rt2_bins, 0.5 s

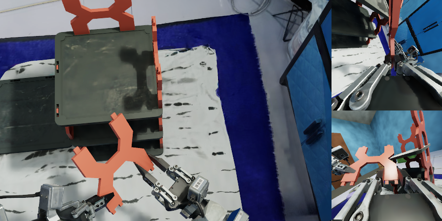R 342 98 306, 72 68 15, 69 -66 -29, 36. L 274 175 334, 45 -75 -48, -33 -64 69, 6. Camera 109 79 1188, 37 -4 -93, -12 -99 0

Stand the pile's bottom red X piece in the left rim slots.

0 128 128 129 128 128 126 109 129 128 128 128 127 128 255
